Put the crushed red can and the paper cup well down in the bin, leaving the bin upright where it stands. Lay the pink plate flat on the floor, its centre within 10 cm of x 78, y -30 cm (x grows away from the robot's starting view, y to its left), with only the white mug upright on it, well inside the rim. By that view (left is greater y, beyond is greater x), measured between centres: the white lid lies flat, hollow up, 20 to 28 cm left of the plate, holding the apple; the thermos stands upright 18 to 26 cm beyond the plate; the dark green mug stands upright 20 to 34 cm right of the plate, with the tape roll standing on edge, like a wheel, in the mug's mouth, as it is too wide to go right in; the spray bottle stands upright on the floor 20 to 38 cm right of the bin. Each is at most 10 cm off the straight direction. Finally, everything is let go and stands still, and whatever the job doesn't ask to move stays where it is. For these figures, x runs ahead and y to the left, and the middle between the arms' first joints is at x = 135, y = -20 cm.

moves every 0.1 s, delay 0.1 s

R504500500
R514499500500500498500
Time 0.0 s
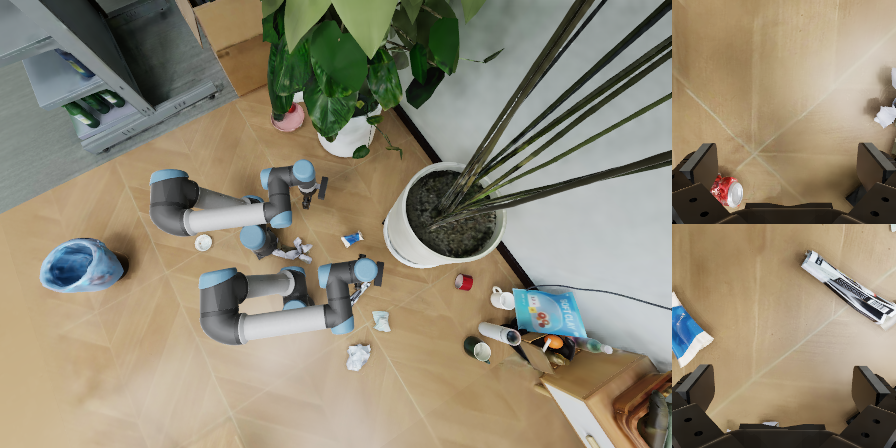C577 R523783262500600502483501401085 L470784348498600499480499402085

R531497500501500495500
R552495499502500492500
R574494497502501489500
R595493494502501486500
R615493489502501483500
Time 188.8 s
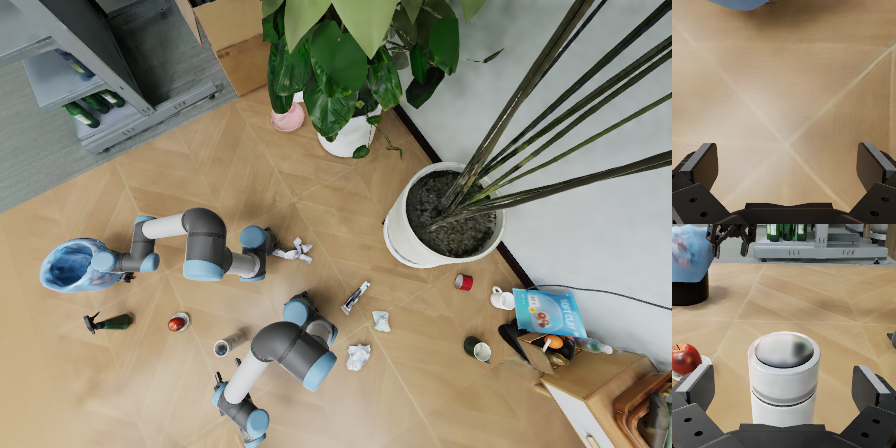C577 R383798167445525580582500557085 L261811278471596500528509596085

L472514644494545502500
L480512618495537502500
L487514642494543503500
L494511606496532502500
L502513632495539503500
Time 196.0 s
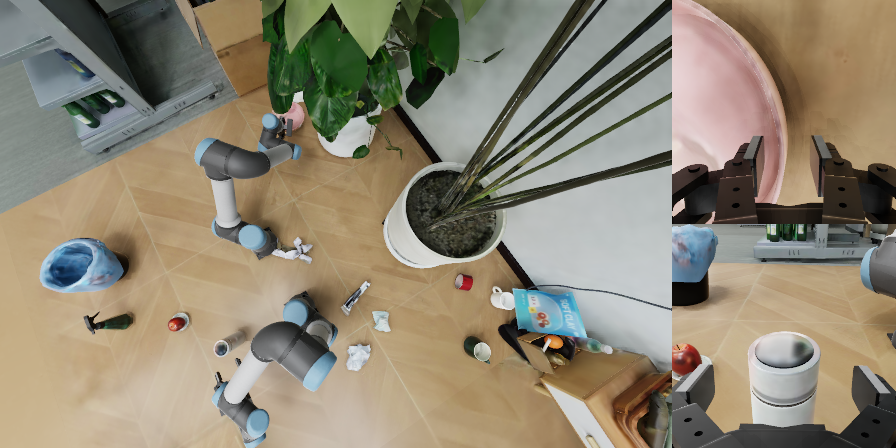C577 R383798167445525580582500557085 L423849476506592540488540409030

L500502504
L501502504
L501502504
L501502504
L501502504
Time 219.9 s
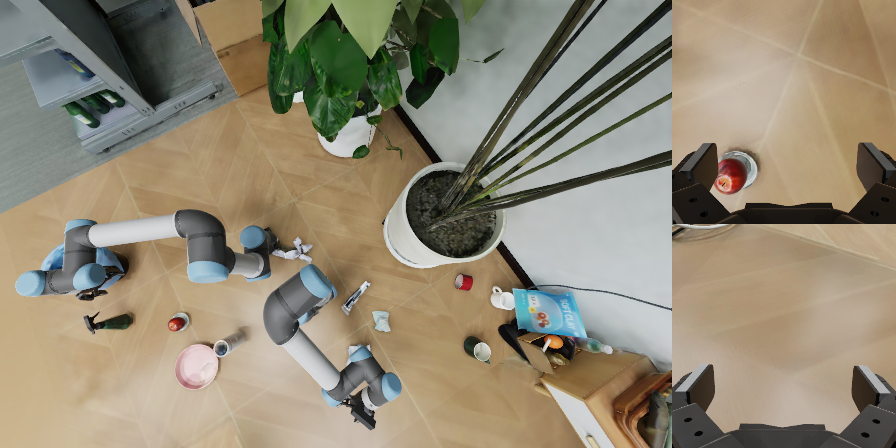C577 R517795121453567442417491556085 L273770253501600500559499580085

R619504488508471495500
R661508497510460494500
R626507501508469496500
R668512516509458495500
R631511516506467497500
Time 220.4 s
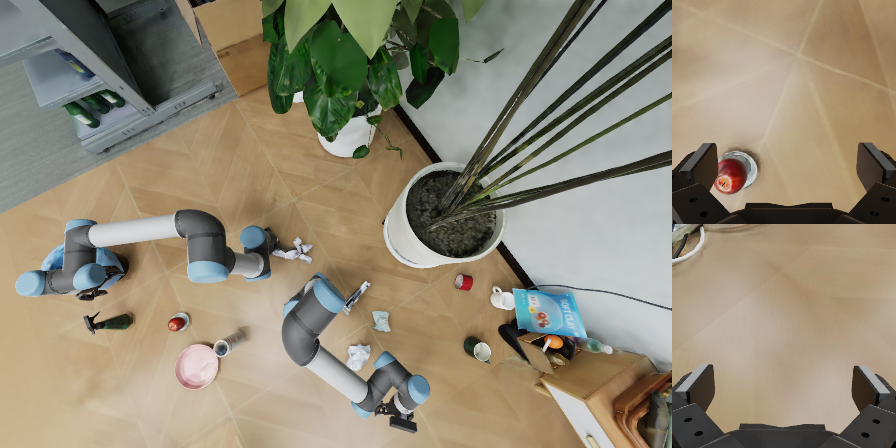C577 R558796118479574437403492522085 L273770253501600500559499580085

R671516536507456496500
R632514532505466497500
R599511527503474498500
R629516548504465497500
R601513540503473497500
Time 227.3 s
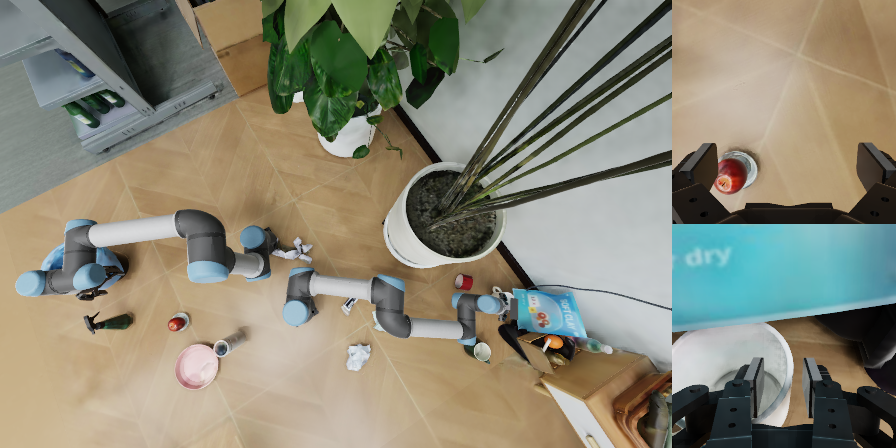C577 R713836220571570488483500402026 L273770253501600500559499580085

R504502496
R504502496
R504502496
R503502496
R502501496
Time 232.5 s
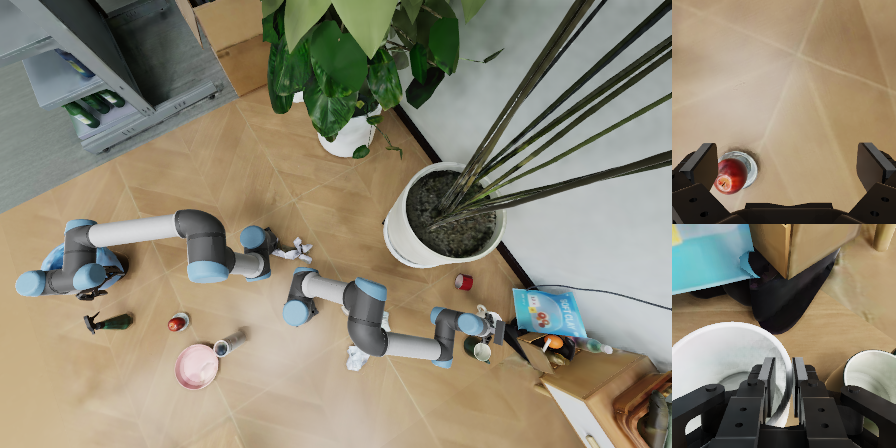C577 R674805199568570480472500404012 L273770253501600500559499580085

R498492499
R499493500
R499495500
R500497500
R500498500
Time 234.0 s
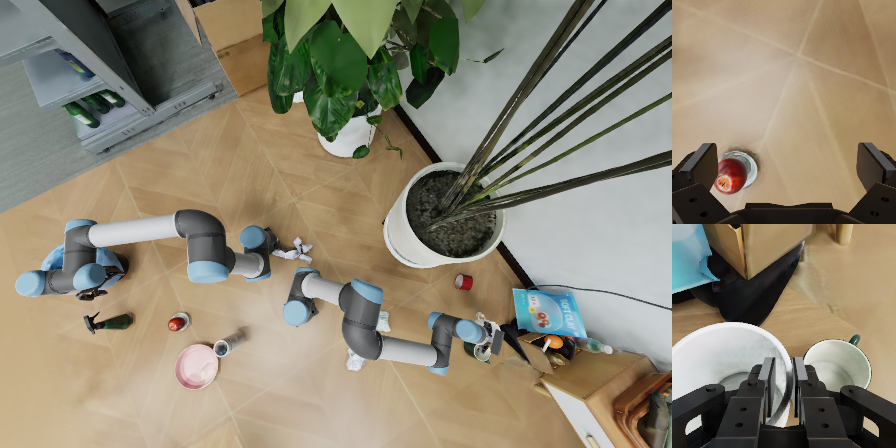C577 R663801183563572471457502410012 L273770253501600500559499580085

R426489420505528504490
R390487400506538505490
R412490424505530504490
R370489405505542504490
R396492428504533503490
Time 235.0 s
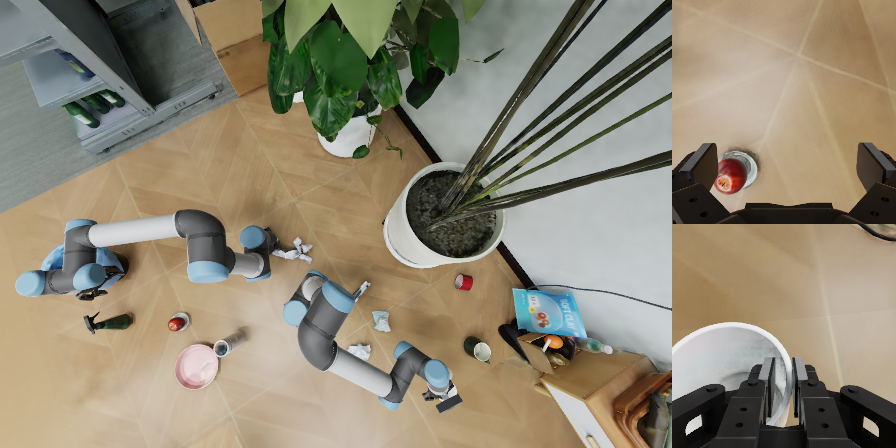C577 R594794134523580444406504467012 L273770253501600500559499580085

R367502468501538503490
R396503478500529502490
R344507479499544503490
R375507487499535502490
R337512497498546503490
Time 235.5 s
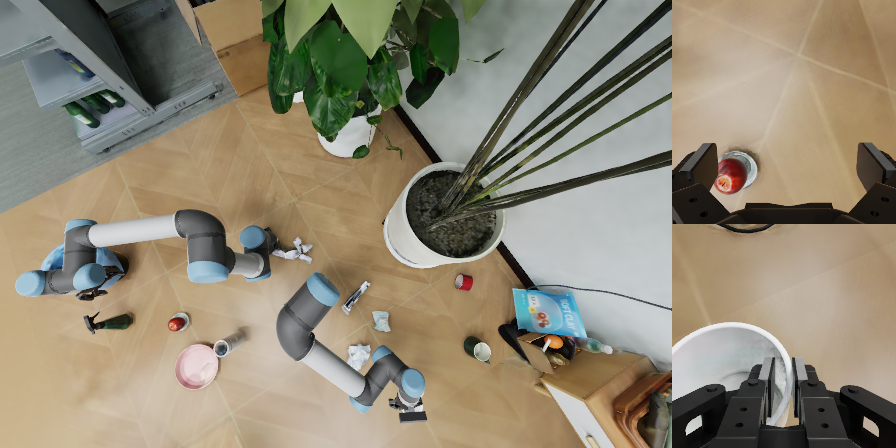C577 R557794126499580440400502503012 L273770253501600500559499580085

R375510502498535503490
R347516515496544504490
R384514516497534503490
R363520529495541504490
R398516525496531504490
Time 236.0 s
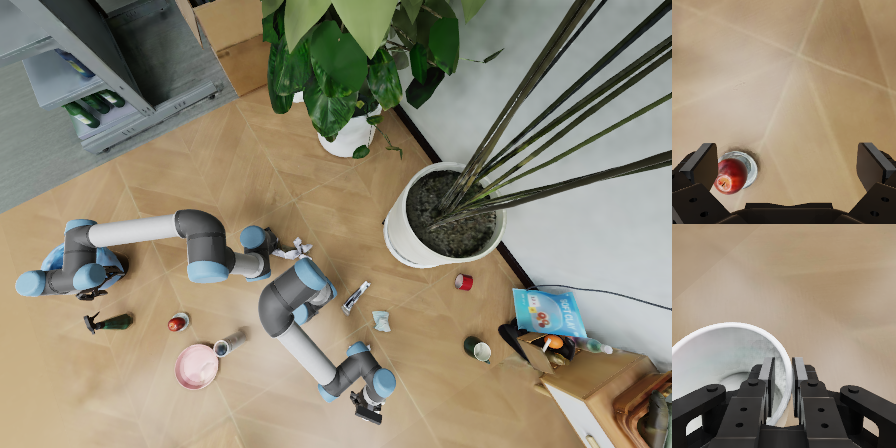C577 R516798128473578443410500543011 L273770253501600500559499580085

R383521537495536505490
R381525547494538506490
R405521540495530505490
R409523545494530505490
R424521542495526505490
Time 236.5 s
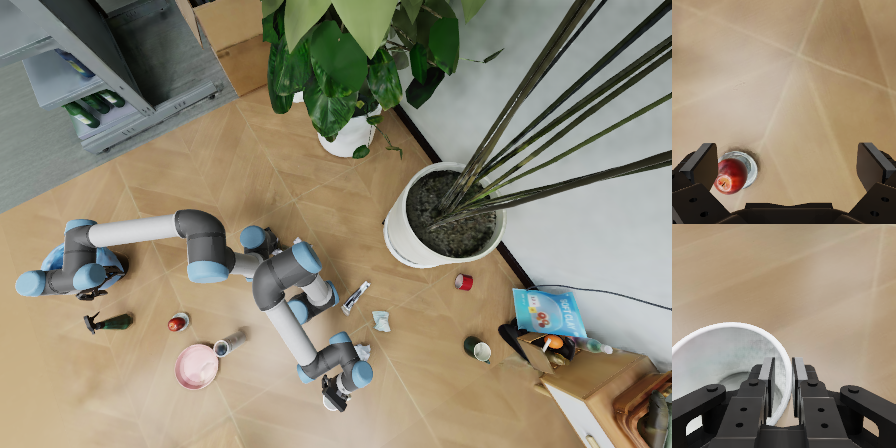C577 R483804140451573453431499572011 L273770253501600500559499580085

R440518535496521504490
R459513525497515503490
R475509516498509502490
R487505509499505501490
R494503504
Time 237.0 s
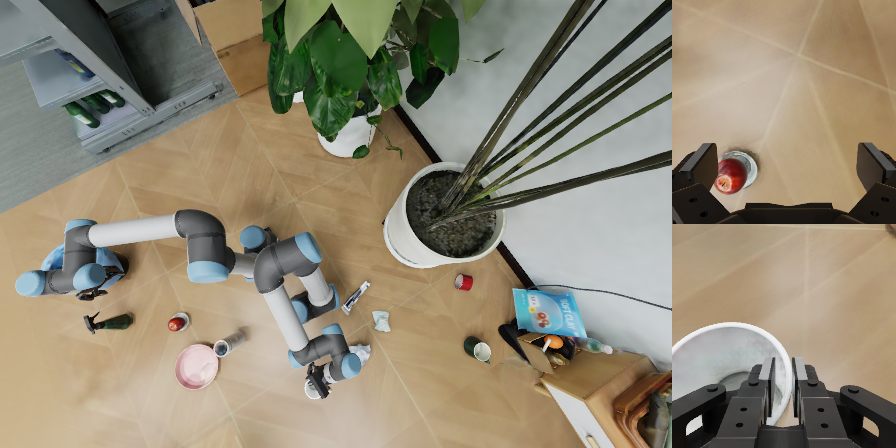C577 R469808148441570460444501583011 L273770253501600500559499580085

R497502502
R498502501
R499502500
hold
R498501498501501501490
R492499493501505501490
R483497484501511500490
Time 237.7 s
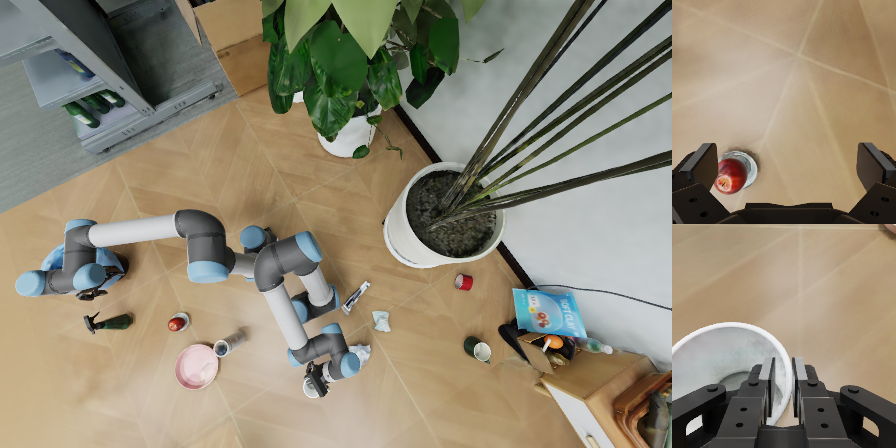C577 R468808149440570461446501584011 L273770253501600500559499580085

R470494473501518500490
R455493463501525500490
R439492455501532499490
R421493449501539499490
R402494448500544499490
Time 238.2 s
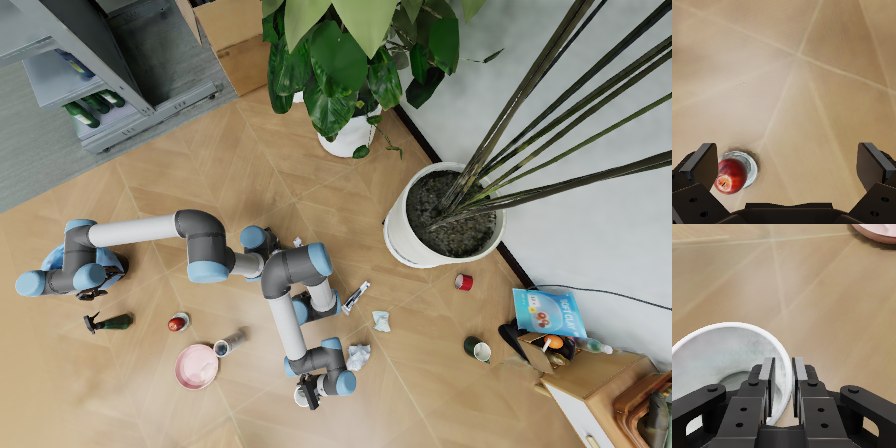C577 R456806139433570476467500594011 L273770253501600500559499580085

R384497450500549499490
R405500463500539500490
R392503470501541500490
R378507480501544500490
R400507487501535500490
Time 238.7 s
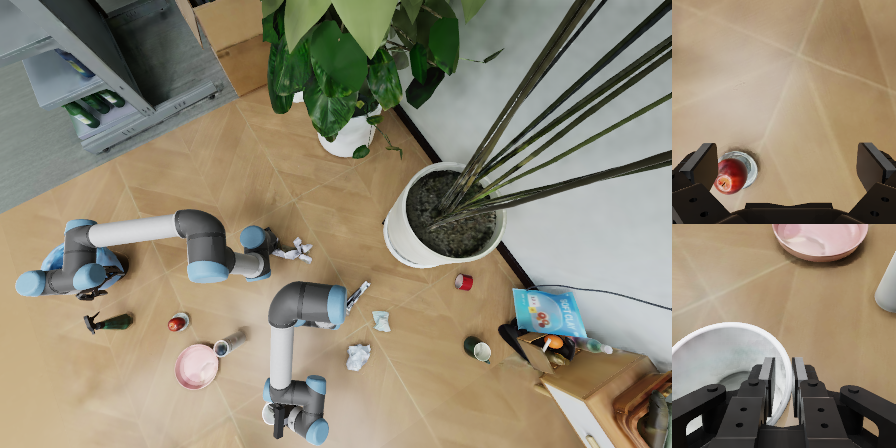C577 R425805127430571508511501599011 L273770253501600500559499580085

R383511495501539500490
R369516507501542500490
R394514509501534500490
R380518521501537500490
R374522535501539500490
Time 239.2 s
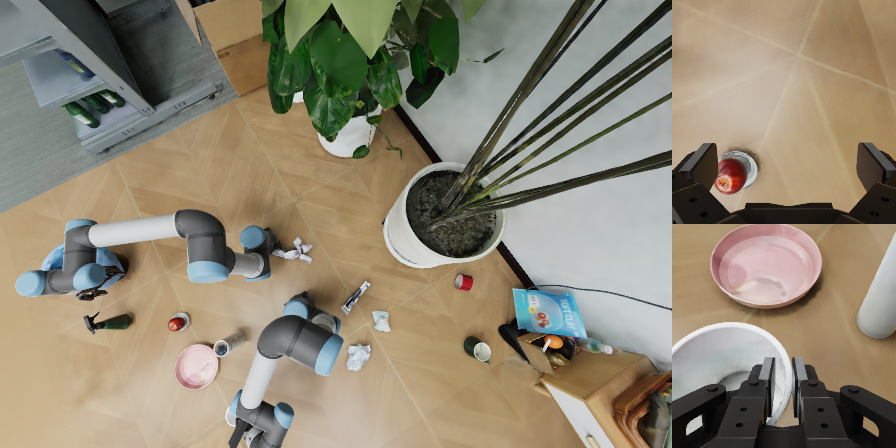C577 R390808127439571535550500587011 L273770253501600500559499580085

R399519531501531500490
R393522543501533501490
R394525552501533501490
R394527560501534501490
R402527563501532500490
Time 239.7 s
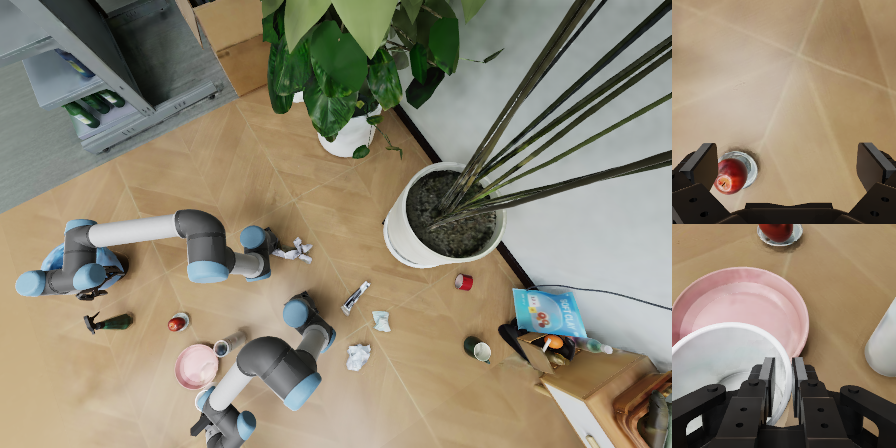C577 R357814139454570555577500564011 L273770253501600500559499580085

R417525559501527500490
R439520547501520500490
R461514532501513500490
R478509519501508500490
R488506510501504500490
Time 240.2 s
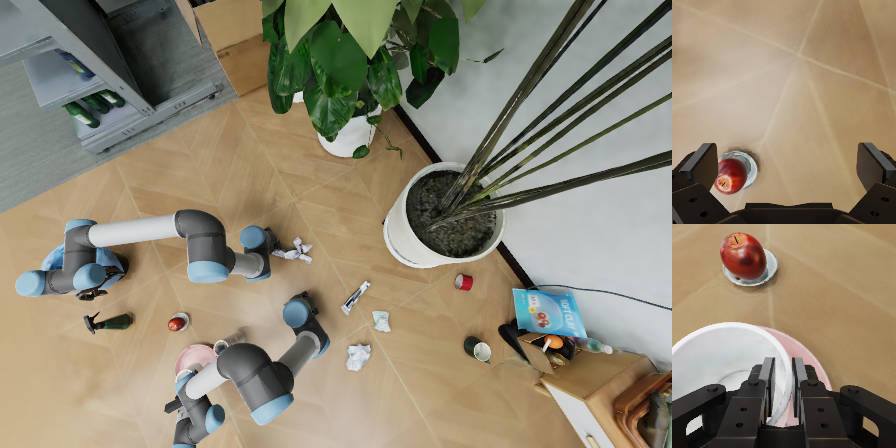C577 R338820153467570564589501545011 L273770253501600500559499580085

R494504504
R497503502
R498503500
R498503500
R499503500
R499503500
R499503500
R499503500
R499503500
R499502500
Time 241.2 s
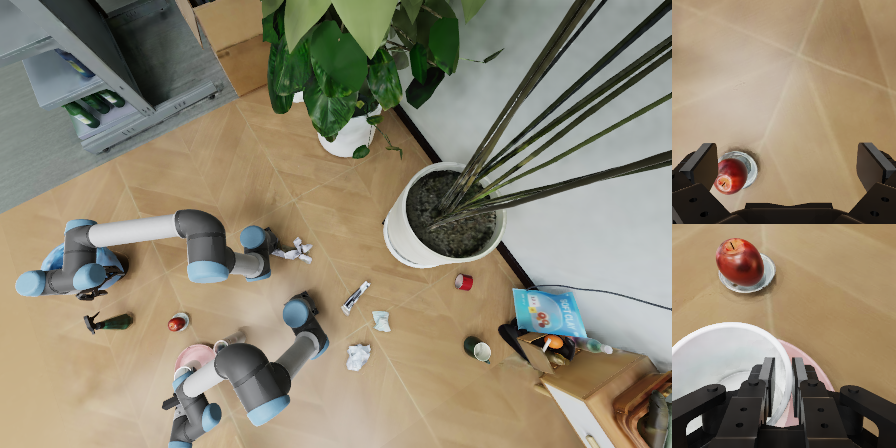C577 R336820155469569565590501543011 L273770253501600500559499580085

R499502500
hold
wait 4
R499514499
R499540499
R500553500
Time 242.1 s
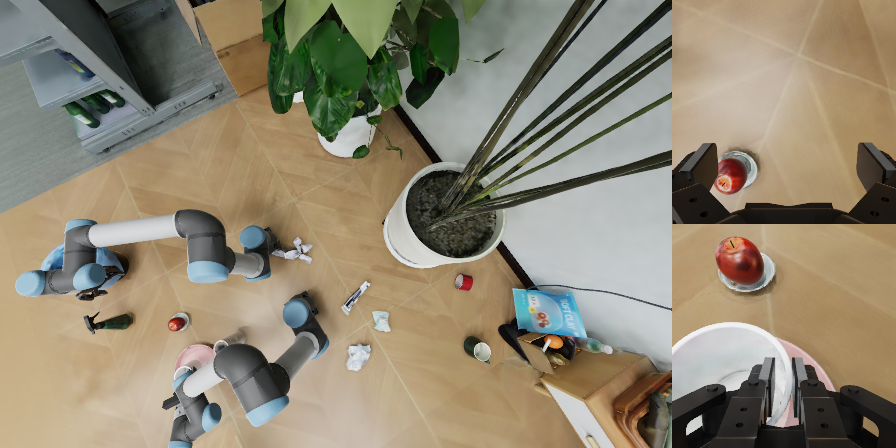C577 R336823155469569565590500543011 L273770253501600500559499580085

R501548500
R502535501
R502521501
R502511501
R502506501
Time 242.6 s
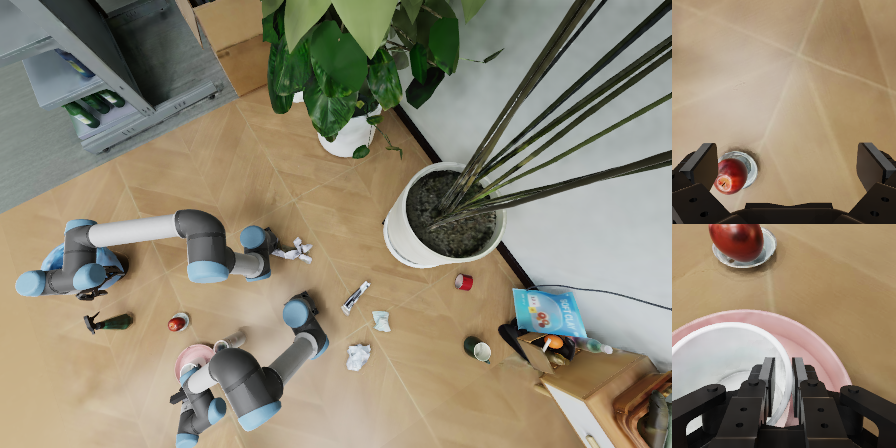C577 R335834155469569565590501543011 L273770253501600500559499580085

R502503501
R502502501
hold
hold
hold
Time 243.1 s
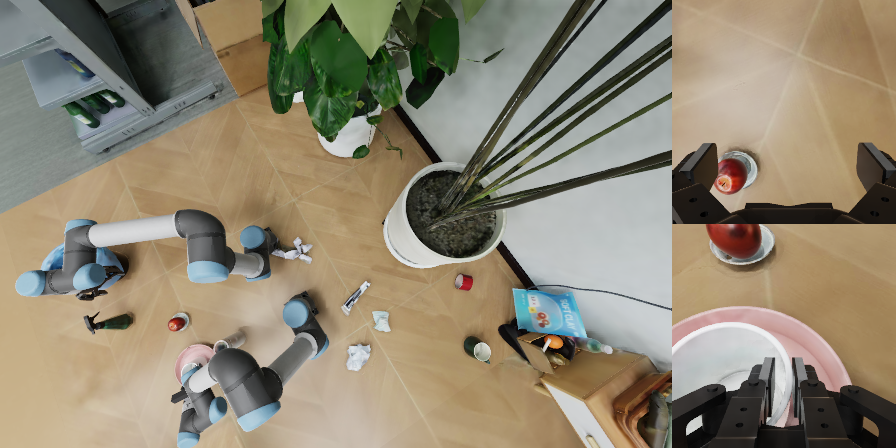C577 R336835155469569565590500543011 L273770253501600500559499580085

hold
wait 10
R499499499500500500514
R500499499500500500514
R500499499500500500514
R500500500500500500514
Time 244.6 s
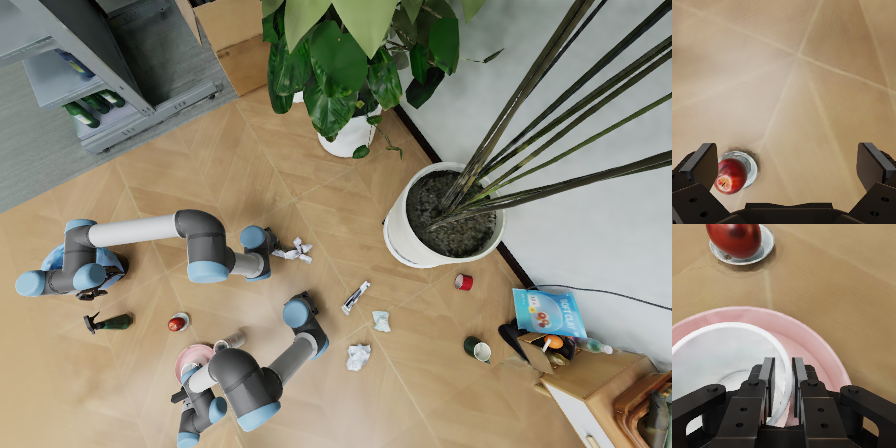C577 R336835155469569565590500543014 L273770253501600500559499580085

R500500500500500500512
hold
hold
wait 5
R505484490
R510467480
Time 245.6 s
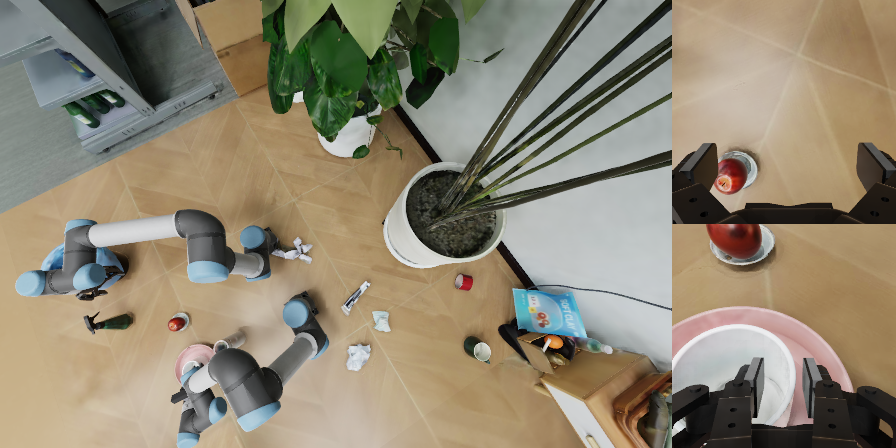C577 R336834155469569565590500543025 L273770253501600500559499580085

R513449473500500500540
R515437469499500500540
R515429471499500500540
R514425473499500500540
R511442480500500500540
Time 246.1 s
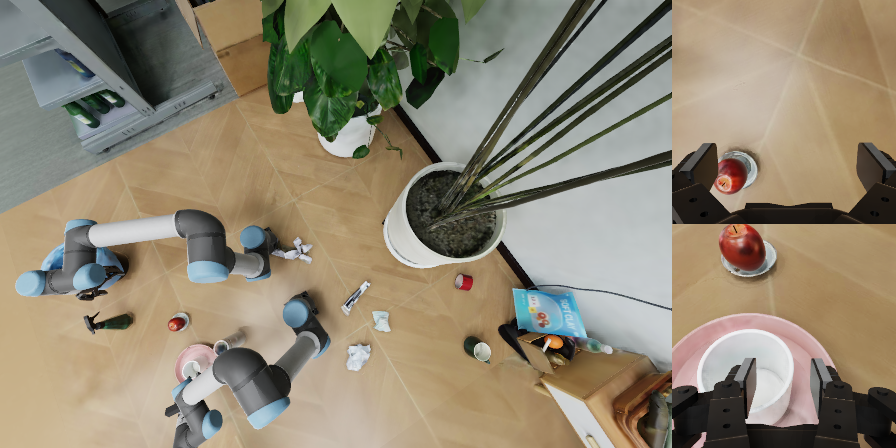C577 R339818147469569565590500543049 L273770253501600500559499580085

R508459487500500500536
R505477493500500500521
R503488496500500500519
R501495498500500500514
R501498499
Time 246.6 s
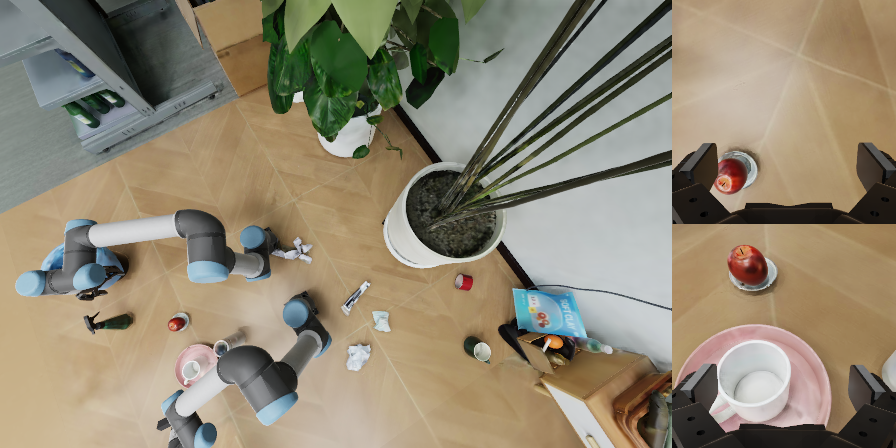C577 R341808144469569565590500543085 L273770253501600500559499580085

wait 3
R502500496500499499500
R505501486499496498500
R512503471499491497500
R520505451499485495500
R532508431499478493500
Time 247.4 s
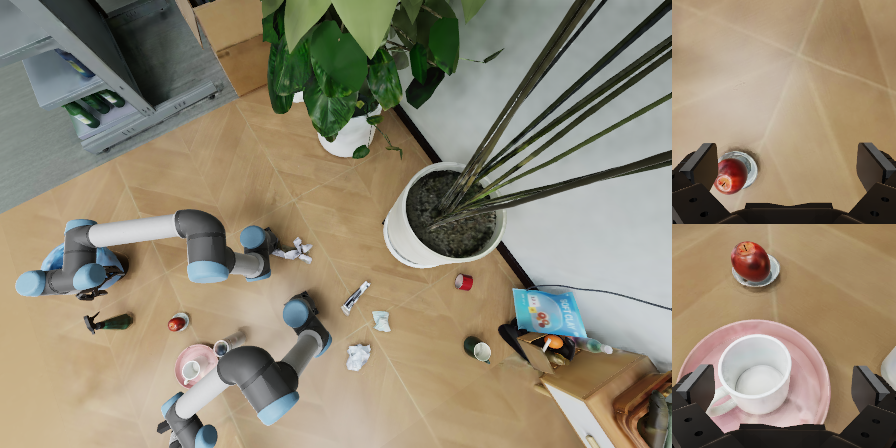C577 R343807139467570563588499547085 L273770253501600500559499580085

R545510411499471491500
R561512392499464489500
R552511412499470491500
R567512402500465490500
R586514392500460489500
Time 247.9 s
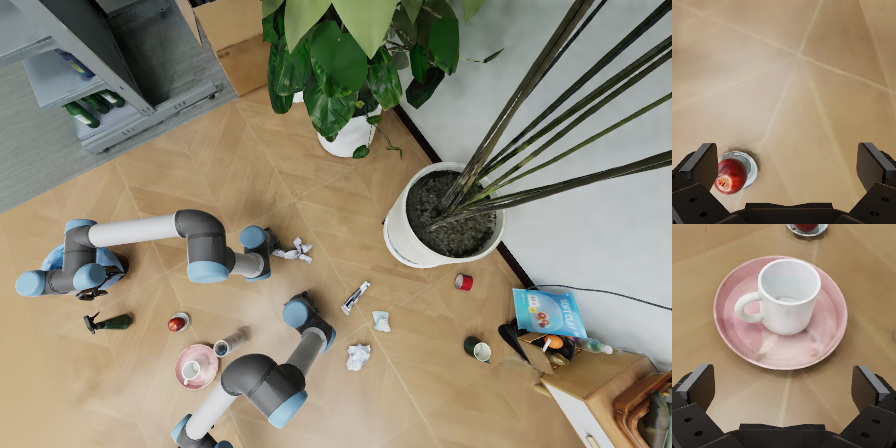C577 R357810113456574550570493571085 L273770253501600500559499580085

R572512412501467491500
R596514399501460490500
R574511426501470493500
R602513412502461491500
R580511434501470493500
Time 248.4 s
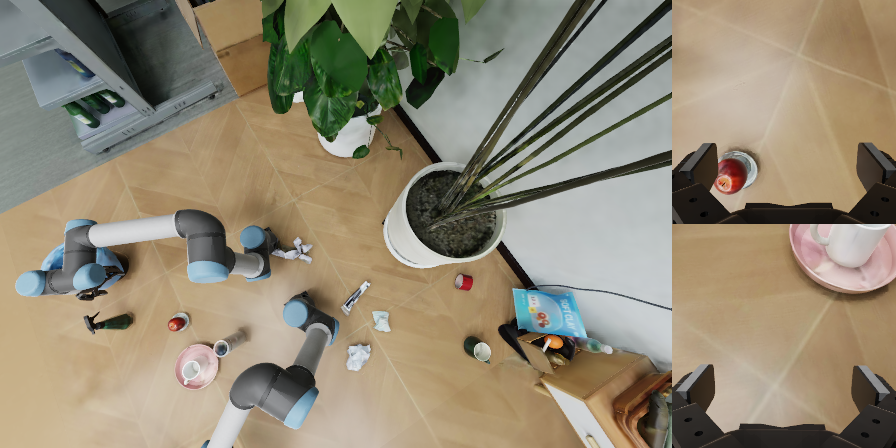C577 R381812085447579532538487592085 L273770253501600500559499580085

R614513419502460492500
R591511439502469494500
R629513427503458493500
R603511445503467494500
R643513437504456493500
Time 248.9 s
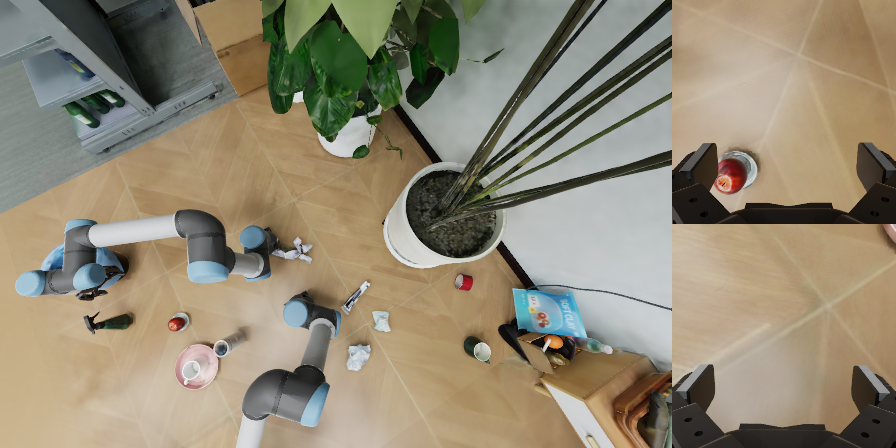C577 R413815063444582513500484599085 L273770253501600500559499580085

R613511453503466495500
R656512450504455494500
R623510464503465495500
R667512466504453495500
R630510477503464496500
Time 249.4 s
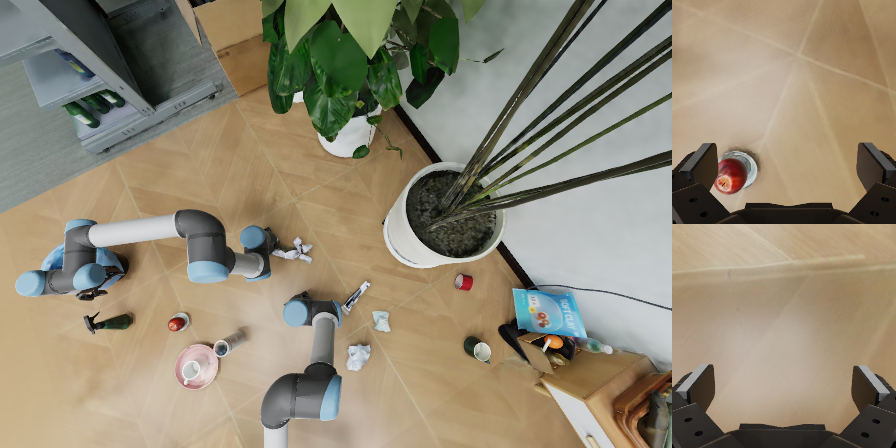C577 R452817049448585494460482590085 L273770253501600500559499580085

R674512484504452496500
R635511491503463497500
R602509496502472498500
R638510506503463498500
R608509507502471498500
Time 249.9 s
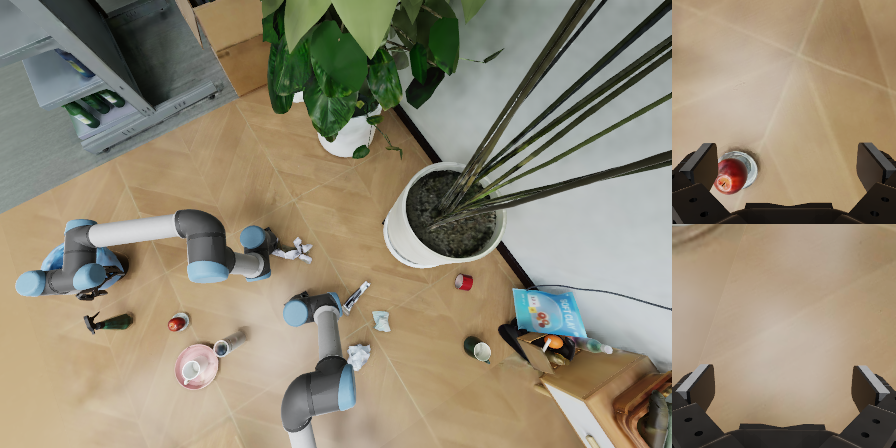C577 R493819045457587477428482567085 L273770253501600500559499580085

R662511522503456498500
R630509521502465499500
R600508518502473499500
R635509536502463499500
R605508530501471500500
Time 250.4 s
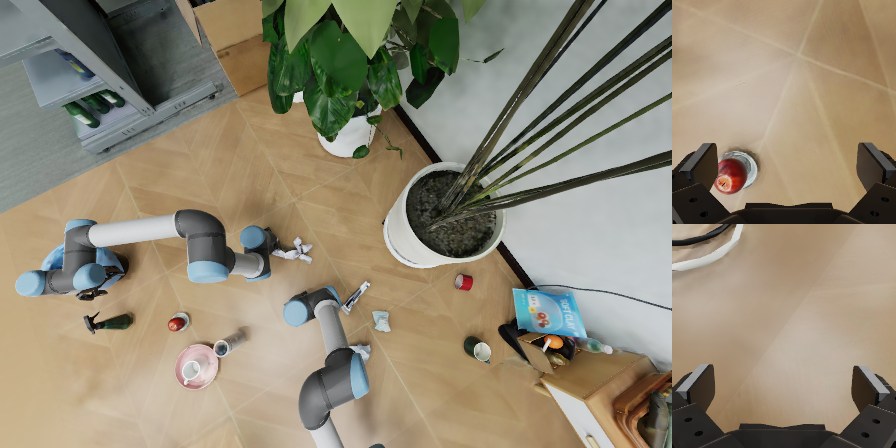C577 R531820049469588465409482537085 L273770253501600500559499580085

R654509556501457500500
R622508547501466500500
R658509575501455500500
R622508561500465500500
R590507548500474500500
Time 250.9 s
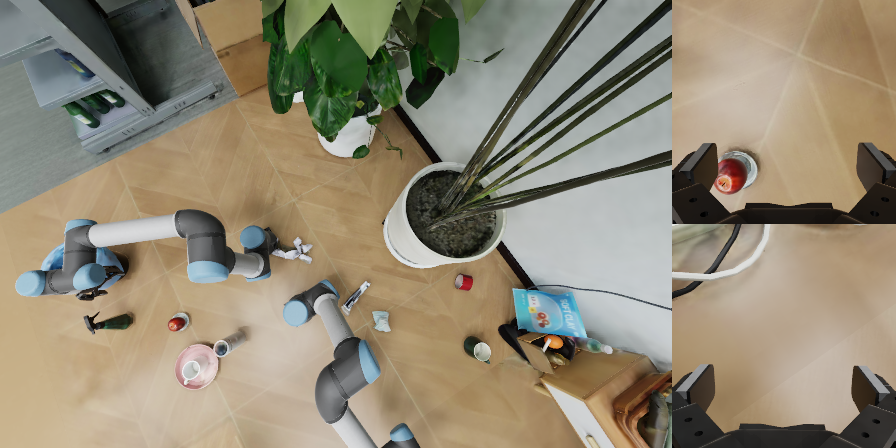C577 R573822065485589456402482498085 L273770253501600500559499580085

R614508572500466500500
R587507558500473500500
R622508592499461501500
R596508575499469501500
R618508605498460501500
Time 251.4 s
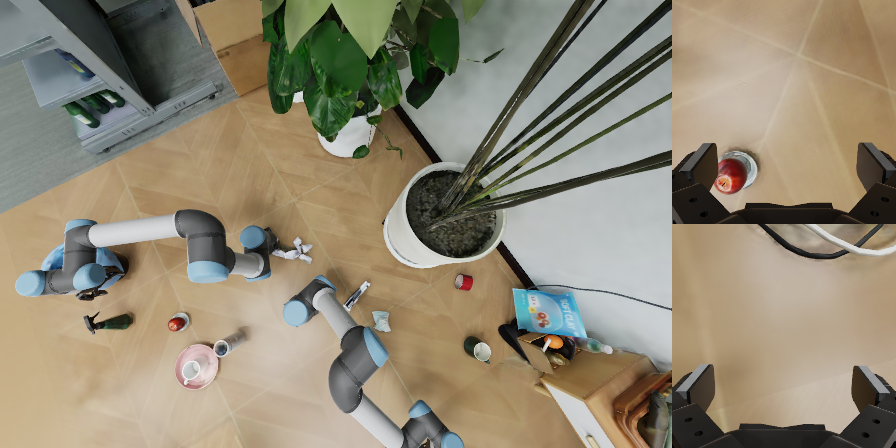C577 R604823085500588453408482467085 L273770253501600500559499580085

R589507583499470500500
R604507609498463500500
R578507585499472500500
R589507608498465500500
R566506584498474501500
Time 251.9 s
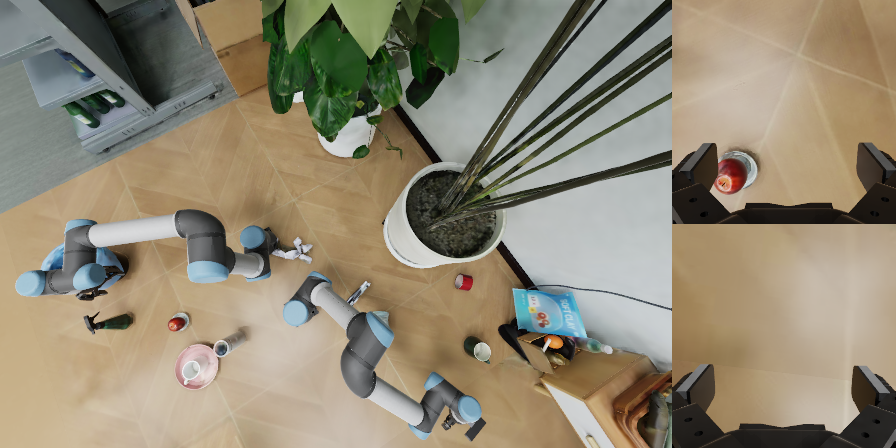C577 R632823113516587454424481438085 L273770253501600500559499580085

R574507604497469500500
R575506616497466500500
R559506595498473500500
R557506600497472500500
R550506595497474500500
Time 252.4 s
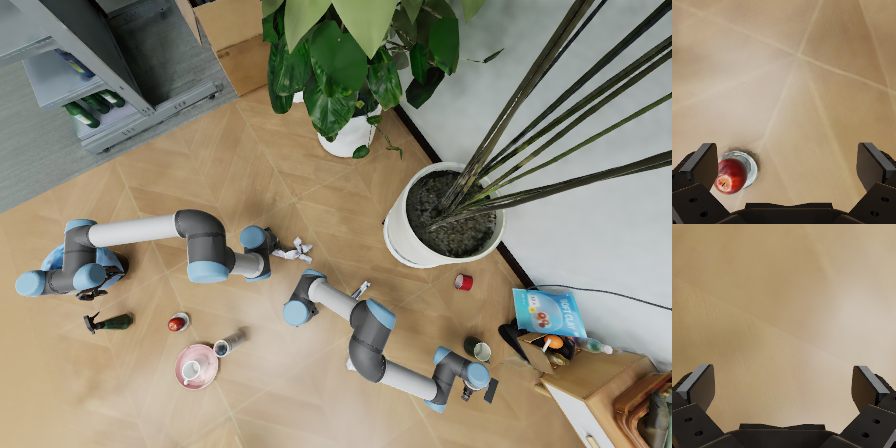C577 R653824143530586459447479418085 L273770253501600500559499580085

R543506587497477500500
R533506570498482500500
R521506547499488500500
R512505528500493500500
R507505514500496500500
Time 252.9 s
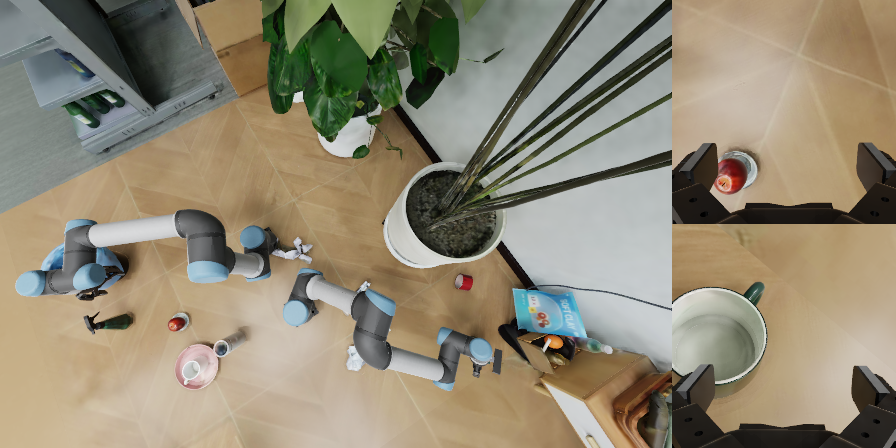C577 R663824163537585463463477410085 L273770253501600500559499580085

R504505507
R502505503
R501505502
R501505501
R501506501
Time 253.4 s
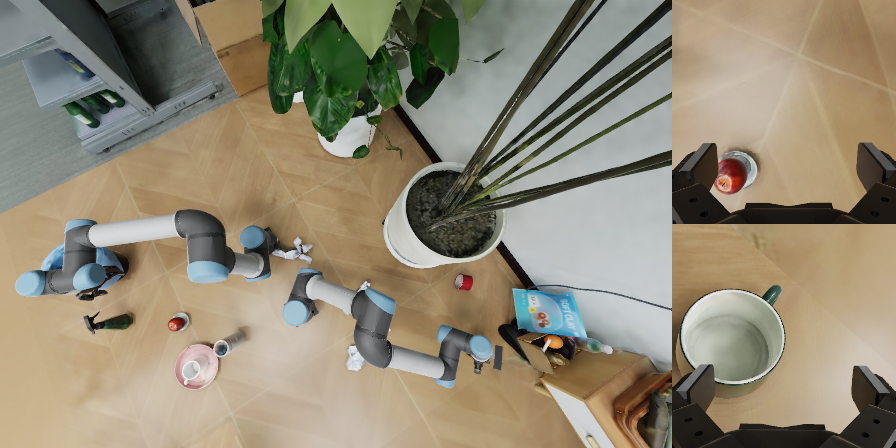C577 R665824166539585464465477409085 L273770253501600500559499580085

R500506501
R500506501
R500506500
R500506500
R500506500
R500506500
R500505500
R500503500
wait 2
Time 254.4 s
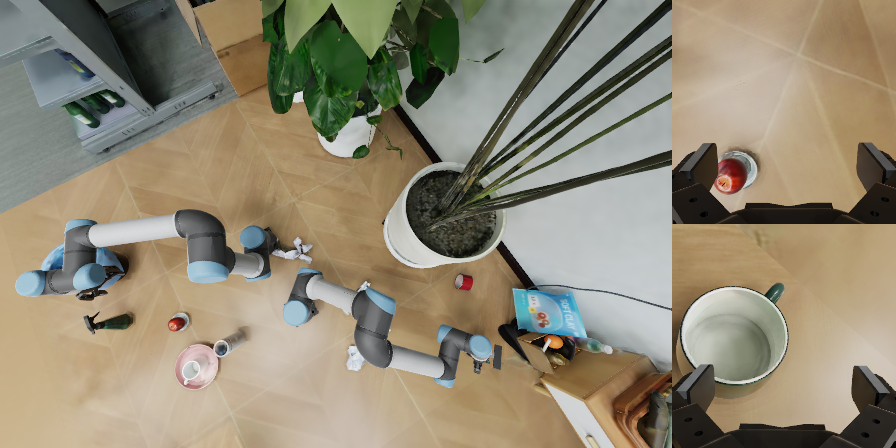C577 R665825166538585464466477409085 L273770253501600500559499580085

hold
hold
hold
R503503498500500500460
R507507495500500500460
R510511493500500500460
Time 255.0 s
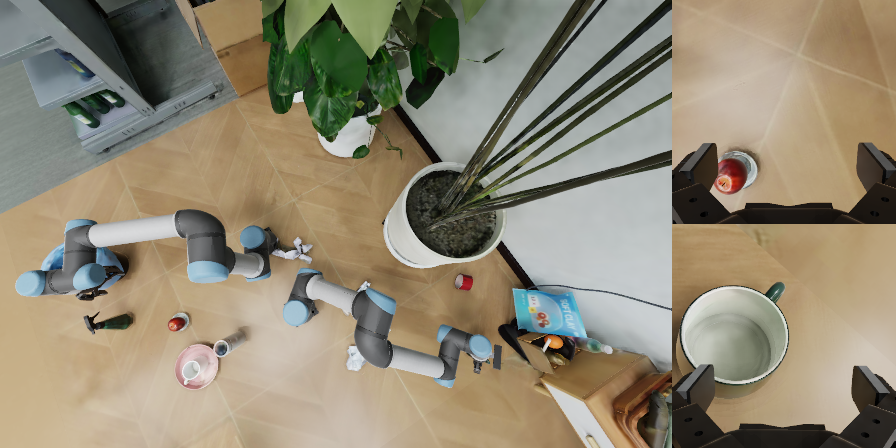C577 R665826166538585464466477409085 L273770253501600500559499580085

R512513492
R513513492500500500460
R512513492500500500468
R510510493500500500482
R508510494500500500483
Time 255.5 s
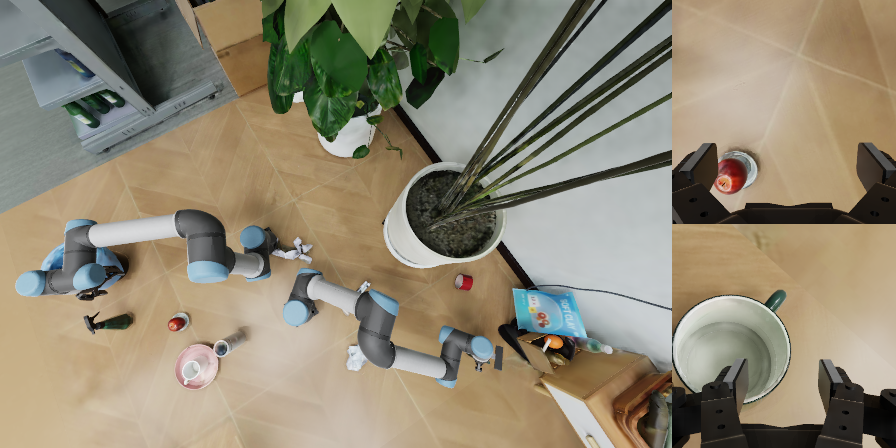C577 R668829164538585464466477409039 L273770253501600500559499580085

R506510494500500500489
R505510494
R505510494
R505509494
R505509495
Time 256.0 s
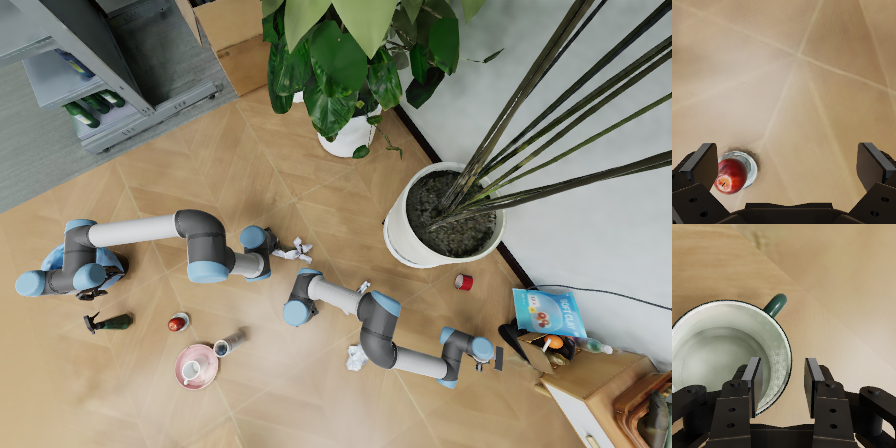C577 R670832163538585464466477409028 L273770253501600500559499580085

R504508495
R504507495
R503506496
R503505496
R503505496
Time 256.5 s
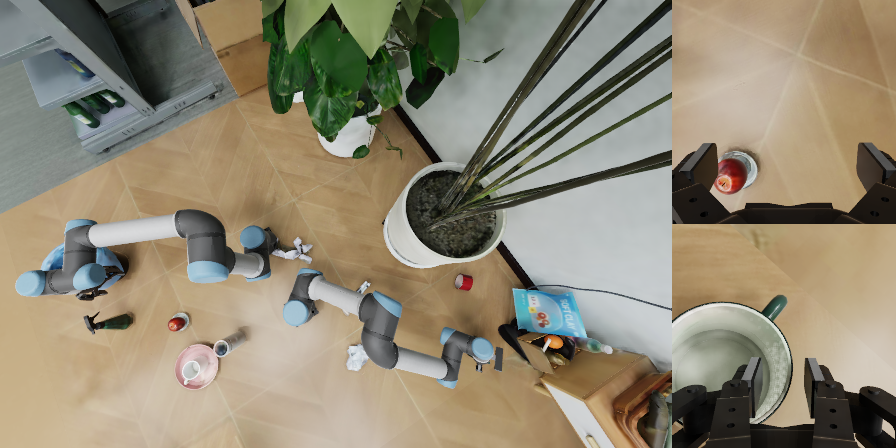C577 R671835162538585464466477409028 L273770253501600500559499580085

R503504496
R503504496
R502504497
R502503497
R502503497
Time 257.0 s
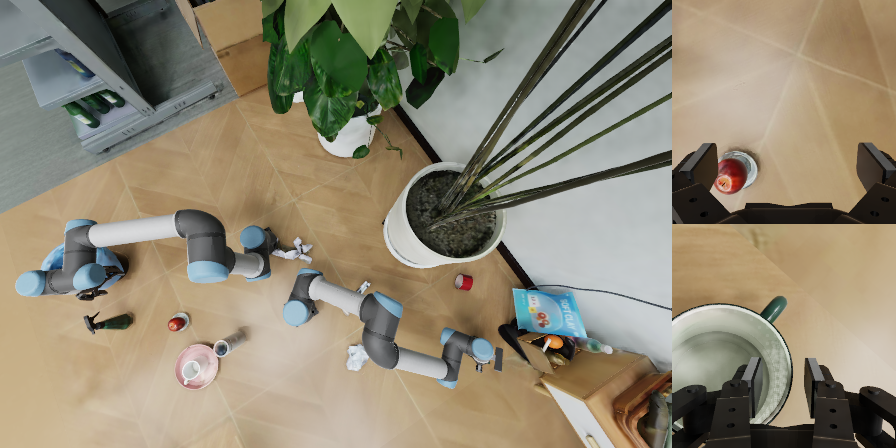C577 R672836161538585464466477409028 L273770253501600500559499580085

R502503497
R502503497
R502503497
R502503497
R502503497
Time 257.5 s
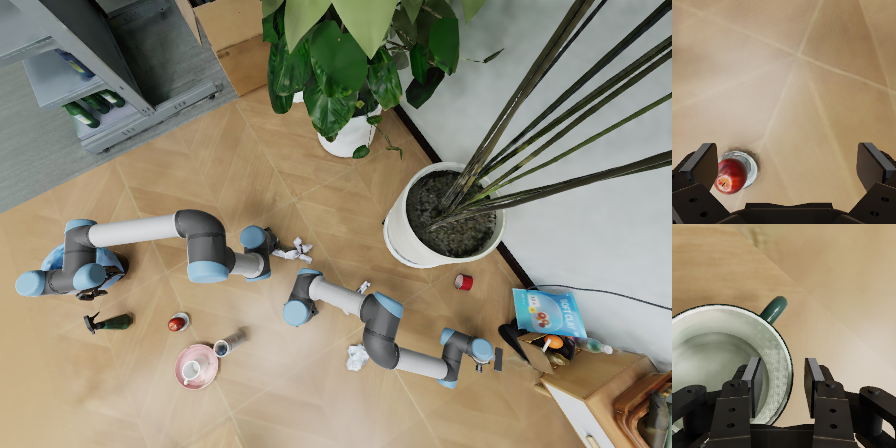C577 R672837161538585464466477409028 L273770253501600500559499580085

R502503497
R502502497
R502502497
R501501498
R501500498
